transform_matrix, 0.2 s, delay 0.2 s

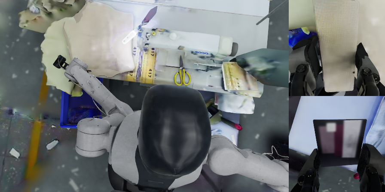R -82 -500 141, -8 17 -98, 87 49 1, 63. L 309 494 339, 14 31 -94, 91 -42 0, 51. Camera 121 60 1516, 7 2 -100, 14 -99 -1
right matrix: -0.485 0.871 -0.077 -0.082 0.855 0.491 0.166 -0.500 0.183 0.014 -0.983 0.141; gripper: 0.063
left matrix: 0.395 0.907 0.145 0.309 0.852 -0.421 0.313 0.494 0.345 0.000 -0.939 0.339; gripper: 0.051

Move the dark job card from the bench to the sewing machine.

right matrix: -0.507 0.844 -0.173 -0.012 0.801 0.536 0.267 -0.496 0.318 -0.003 -0.948 0.233; gripper: 0.052
left matrix: 0.254 0.963 0.090 0.203 0.896 -0.269 0.354 0.544 0.365 -0.010 -0.931 0.325; gripper: 0.012
